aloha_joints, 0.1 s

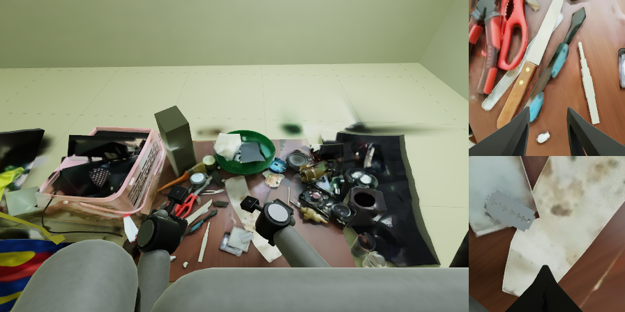R joints 18 9 -36 -110 -82 70 -78, 381 -41 36, 5 13 -99, 79 -61 -4, 0. L joints 39 15 1 -144 -50 66 -61, 374 223 96, 40 -16 -90, -37 -93 0, 33. Torso joints 177. Base. Camera 64 58 725, 69 0 -72, 0 -100 0
[0.676, 0.270, 0.026, -2.513, -0.873, 1.153, -1.061, 0.37, 0.310, 0.161, -0.624, -1.928, -1.428, 1.222, -1.357, 0.00, 0.177, 0.000, 0.000, 0.000]

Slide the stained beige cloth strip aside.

[0.676, 0.270, 0.026, -2.513, -0.873, 1.153, -1.061, 0.38, 0.324, 0.155, -0.615, -1.922, -1.419, 1.207, -1.336, 0.00, 0.177, 0.000, 0.000, 0.000]
